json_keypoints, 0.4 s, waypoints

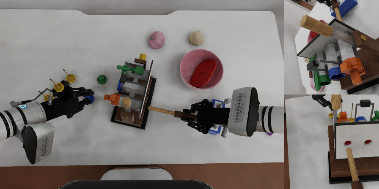R 263 -144 158, 17 69 -71, 97 -24 0, 17. L 311 139 171, 45 -64 -62, -58 31 -75, 27. Camera 149 3 782, 27 -3 -96, -1 -100 3
{"right": {"points": [242.6, -226.3, 242.6, 244.5, -139.4, 157.8, 280.9, -148.3, 157.8]}, "left": {"points": [256.8, 216.3, 245.2, 297.7, 146.5, 153.5, 324.9, 131.8, 188.9]}}

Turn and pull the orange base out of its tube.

{"right": {"points": [242.6, -226.4, 242.4, 252.9, -141.5, 157.6, 272.3, -146.3, 157.6]}, "left": {"points": [254.2, 215.5, 238.6, 291.3, 138.5, 151.1, 324.4, 130.8, 184.9]}}
